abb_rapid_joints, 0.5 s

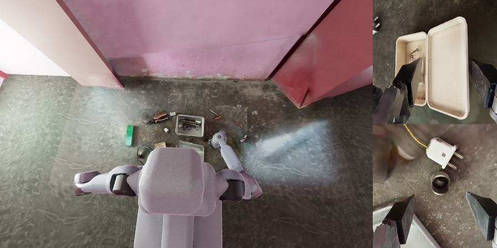R joints -69 57 6 99 107 -34 74, 282 -250 70, 0 0 -100, -50 -87 0, 59. L joints 75 -32 38 -97 5 13 -24, 203 196 48, 58 -32 -75, -81 -29 -51, 49. Camera 40 -36 1433, 30 2 -95, 4 -100 -1
T_ROB_R: MoveAbsJ [-68.9,57.0,5.9,98.6,107.5,-34.1,74.4], vmax, fine, tool0;
T_ROB_R: g_MoveTo 58.7;
T_ROB_L: MoveAbsJ [74.7,-32.4,37.7,-96.7,4.7,12.5,-23.9], vmax, fine, tool0;
T_ROB_L: g_MoveTo 49.1;

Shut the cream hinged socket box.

T_ROB_R: g_MoveTo 57.6;
T_ROB_L: MoveAbsJ [70.4,-25.4,34.4,-103.3,-5.1,11.9,-9.9], vmax, fine, tool0;
T_ROB_L: g_MoveTo 49.6;
